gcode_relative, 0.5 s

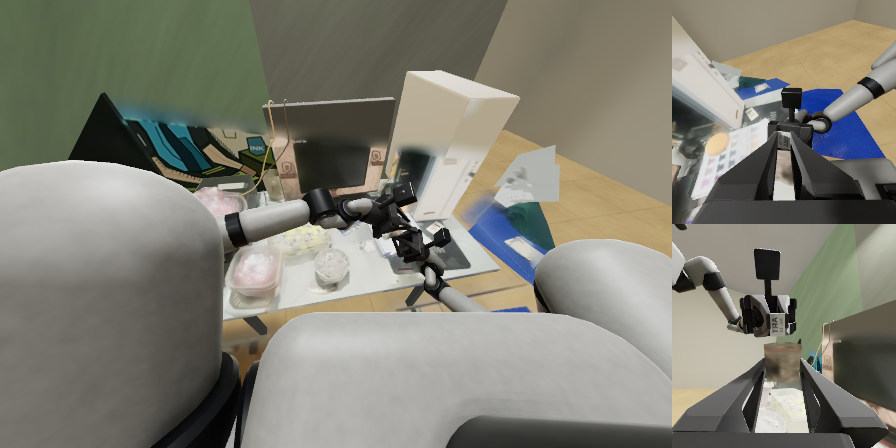R 426 -116 206, 9 76 65, 98 -20 10, 41. L 411 -129 258, 9 -89 -44, -98 1 -22, 15. Base. Camera 62 58 620, 69 0 -72, 0 -100 0

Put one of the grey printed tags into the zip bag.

T1 G91 G1 X0.0 Y0.0 Z0.0 A0.0 B0.0 C0.0 S36.1
T2 G91 G1 X3.3 Y5.8 Z-8.3 A0.1 B0.1 C0.1 S12.9
